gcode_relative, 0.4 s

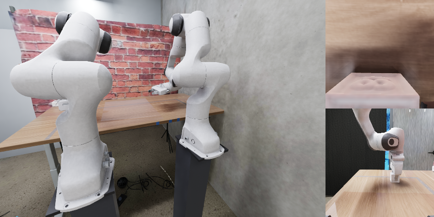R 499 -177 166, 0 98 -17, 100 0 0, 76. L 598 381 32, -2 0 -100, 2 -100 -1, 76. Camera -458 138 382, 86 -38 -34, -40 -92 0

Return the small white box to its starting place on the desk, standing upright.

T1 G91 G1 X0.0 Y0.0 Z0.0 A0.0 B0.0 C0.0 S77.8
T2 G91 G1 X-0.5 Y0.2 Z0.0 A0.1 B0.0 C0.0 S68.0
